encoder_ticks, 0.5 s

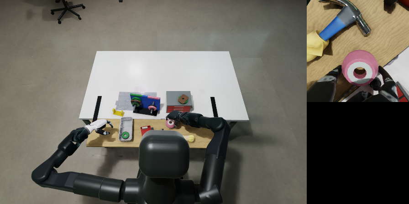R joints -89 -34 116 14 22 6 -1, 493 -74 43, -10 2 -100, 70 71 -5, 68, tips 8 78 177, 8 163 188, -5 90 119, -23 94 124, -42 95 121. L joints -27 87 -31 -17 -21 7 -20, 368 327 174, -15 -48 -87, 97 -24 -4, 37, tips -14 107 165, -14 168 173, 1 110 113, 22 112 112, 38 116 113. Camera -89 12 1257, 53 4 -85, 4 -100 -1
1032,1658,3363,2209,2297,2121,2040,68,8,78,177,8,163,188,-5,90,119,-23,94,124,-42,95,121,1736,3035,1693,1855,1814,2127,1821,37,-14,107,165,-14,168,173,1,110,113,22,112,112,38,116,113

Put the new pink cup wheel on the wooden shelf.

1044,1664,3363,2218,2288,2112,2030,23,8,78,177,8,163,188,-5,90,119,-23,94,124,-42,95,121,1736,3035,1693,1855,1814,2127,1821,42,-14,108,165,-14,168,173,1,110,113,22,112,112,38,116,113
